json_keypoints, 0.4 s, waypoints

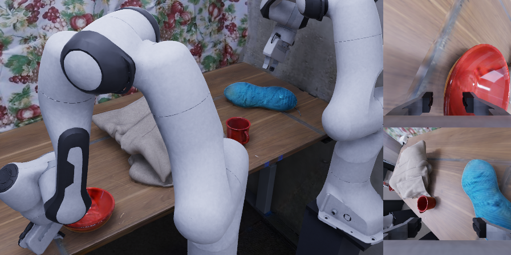R 542 -455 220, -4 49 -87, 37 -80 -47, 78. L 369 466 43, 16 -39 -91, 34 -84 42, 44. Camera -455 628 856, 69 -49 -54, -58 -82 0
{"right": {"points": [547.2, -513.9, 324.3, 524.4, -415.9, 242.6, 560.3, -494.8, 196.8]}, "left": {"points": [349.8, 513.5, 152.0, 379.8, 439.3, 57.0, 358.0, 493.2, 29.7]}}

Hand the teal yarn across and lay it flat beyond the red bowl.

{"right": {"points": [606.1, -573.1, 273.3, 573.1, -467.1, 206.4, 618.0, -533.8, 150.4]}, "left": {"points": [346.1, 518.7, 169.5, 375.9, 445.3, 74.1, 354.6, 497.6, 47.6]}}
